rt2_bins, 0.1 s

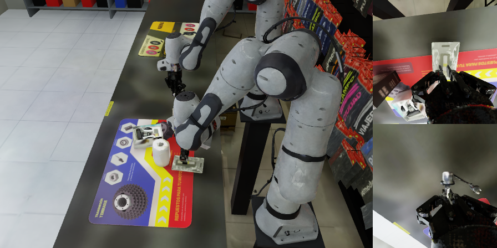R 427 -362 65, 0 -1 -100, -80 61 0, 16. L 349 97 58, 0 0 -100, 10 99 0, 20. Camera 305 888 993, 4 -74 -68, -100 -5 0

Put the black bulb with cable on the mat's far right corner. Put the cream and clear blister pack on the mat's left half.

0 143 141 129 128 128 141 254 131 139 128 128 128 128 255
